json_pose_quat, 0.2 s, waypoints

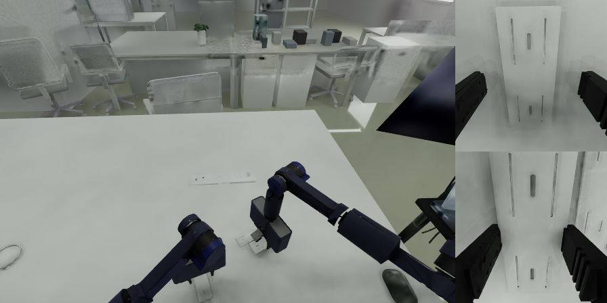R 624 -120 31, -1 1 -100, 88 48 0, 38. L 512 88 31, 1 0 -100, 34 -94 0, 60. Base. Camera 253 1 742, 76 1 -64, 1 -100 -1
{"right": {"position": [0.624, -0.120, 0.031], "rotation": [0.004, -0.512, -0.859, -0.001], "gripper": 0.038}, "left": {"position": [0.512, 0.088, 0.031], "rotation": [0.001, 0.985, 0.171, 0.004], "gripper": 0.060}, "base": [0.000, 0.000, 0.000]}

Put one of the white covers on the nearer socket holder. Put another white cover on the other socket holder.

{"right": {"rotation": [0.003, -0.512, -0.859, -0.001], "gripper": 0.025}, "left": {"position": [0.511, 0.087, 0.030], "rotation": [0.002, 0.985, 0.171, 0.004], "gripper": 0.061}}
